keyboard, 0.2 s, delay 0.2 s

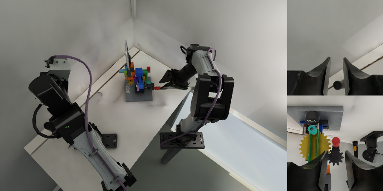R 101 707 431, -49 87 -4, 7 -1 -100, 33. L -332 530 315, -55 30 78, 79 51 35, 23. Camera 837, 1 88 47, 100 -1 0

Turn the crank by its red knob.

R> a4 f4 x1
